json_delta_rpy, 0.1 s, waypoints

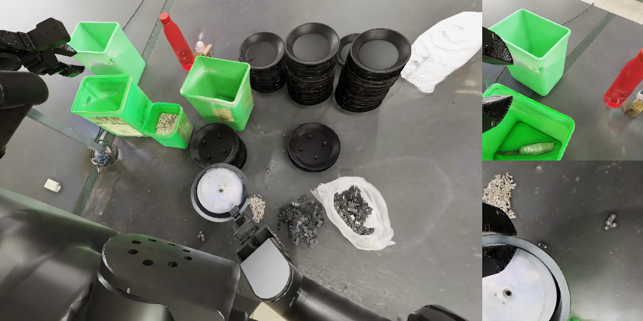R 163 -155 115, 37 54 -76, 38 65 65, 11. L 436 417 338, 53 23 -82, -64 -53 -56, 38. Camera 108 -324 857, 27 26 -93, 30 -94 -18

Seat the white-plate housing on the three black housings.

{"right": {"position": {"x": 42.5, "y": -41.7, "z": 0.8}, "rotation": {"roll": 0.3, "pitch": 3.4, "yaw": -10.5}, "grip": 0.00}, "left": {"position": {"x": -0.1, "y": 0.1, "z": -0.1}, "rotation": {"roll": -0.1, "pitch": 0.2, "yaw": 0.0}}}
